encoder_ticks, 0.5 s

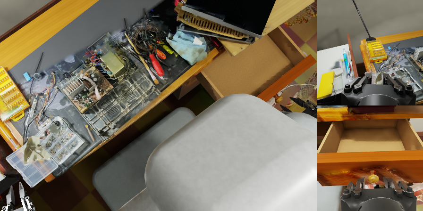R joints 47 -71 -125 81 33 27 -29, 18 -493 -59, 74 0 -67, 0 -100 0, 46. L joints 136 -50 -74 -136 -45 19 8, 300 343 219, 79 -19 -58, -25 -97 -2, 25. Camera 97 18 1266, 14 -11 -98, -61 -80 0
2586,1238,629,2968,2423,2353,1713,46,3598,1479,1208,502,1534,2268,2141,25

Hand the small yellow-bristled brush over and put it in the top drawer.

2585,1238,629,2968,2423,2353,1713,46,3630,1648,1191,535,1378,2253,2033,24
